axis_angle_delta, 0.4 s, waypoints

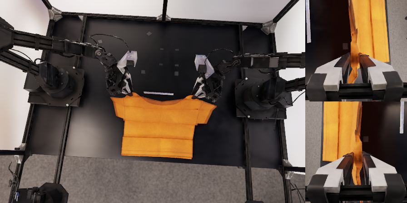R -44 -140 161, -42 56 -72, 88 5 -47, 11. L -48 117 157, -44 -53 -73, -87 4 50, 12. Camera -283 21 928, 26 1 -97, 6 -100 1

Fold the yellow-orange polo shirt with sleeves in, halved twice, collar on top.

right position: 6.4 0.1 -1.5; rotation: -0.41 0.28 -0.87 3.5; gripper: 0.0
left position: 6.1 0.2 -1.5; rotation: 0.45 0.38 0.81 2.9; gripper: 0.0
